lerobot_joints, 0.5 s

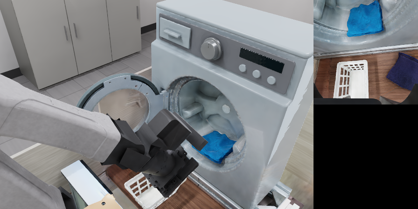R joints -14 68 27 -10 -16 -2, 262 -19 141, 64 12 -76, -4 -98 -19, 53. Camera -41 -324 688, 54 59 -60, 74 -67 0
{"j1.pos": -13.7, "j2.pos": 68.5, "j3.pos": 26.6, "j4.pos": -9.9, "j5.pos": -15.5, "j6.pos": -1.9, "grip.pos": 72}

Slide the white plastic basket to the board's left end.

{"j1.pos": -15.6, "j2.pos": 72.4, "j3.pos": 21.8, "j4.pos": -4.2, "j5.pos": -18.4, "j6.pos": -3.6, "grip.pos": 67}
